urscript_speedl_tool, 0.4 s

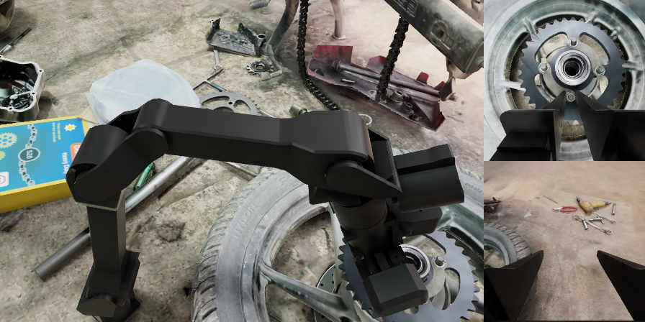R 619 421 103, 46 66 60, 79 2 -62, 86. L 185 517 310, 37 93 6, 18 -1 -98, 16. Camera 695, 0 71 70, 100 1 0

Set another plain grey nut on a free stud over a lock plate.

speedl(in_tool([0.000, 0.000, 0.000, 0.00, 0.00, 0.00]), a=5) # right
rq_move(0) # right
speedl(in_tool([0.012, -0.017, -0.035, 0.03, 0.00, -0.08]), a=5) # left
rq_move(190) # left
